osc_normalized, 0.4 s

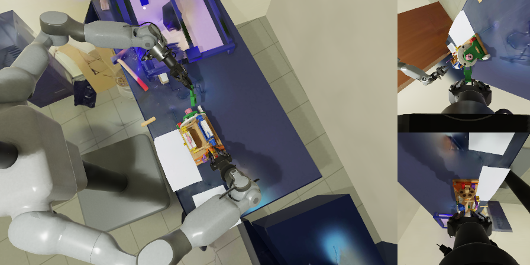R 592 -131 226, -7 71 -70, -99 -12 -2, 24. L 609 167 235, 35 -84 -41, 50 54 -67, 24. Camera 461 -308 1344, 9 23 -97, 93 -36 0

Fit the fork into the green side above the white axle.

[0.000, 0.000, 0.000, 0.000, 0.000, 0.000, 0.46, -0.036, -0.089, 0.041, 0.256, -0.232, -0.283, 1.00]
